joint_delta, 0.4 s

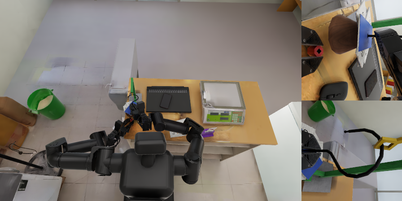R joints 126 -159 -112 -123 -90 22 -70, 446 149 135, 75 48 -47, 42 -88 -22, 5. L joints -10 88 -57 -143 59 -4 32, 365 158 21, 77 -44 -47, -50 -87 -1, 22. Camera -115 -23 1255, 48 2 -88, 4 -100 0

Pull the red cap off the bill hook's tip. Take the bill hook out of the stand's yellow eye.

R577496498496565352578495 L500502501499506500497518
